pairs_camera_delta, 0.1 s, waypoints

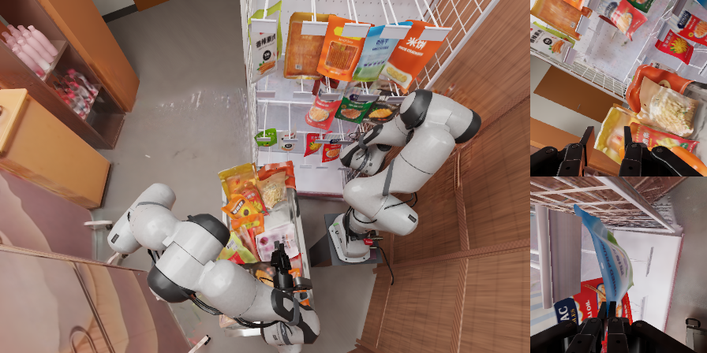R 499 -139 1376, 0 0 100, 5 100 0, 5. L 57 275 979, -7 -85 52, 48 43 77, 35. Camera 1275, 1 -42 -91

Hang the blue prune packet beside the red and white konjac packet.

R: position x=+4 y=-23 z=+20 rotation rx=+0.3 ry=+0.3 rz=+0.3 grip=-5 | L: position x=+0 y=+0 z=+0 rotation rx=-0.1 ry=+0.1 rz=-0.2 grip=-1
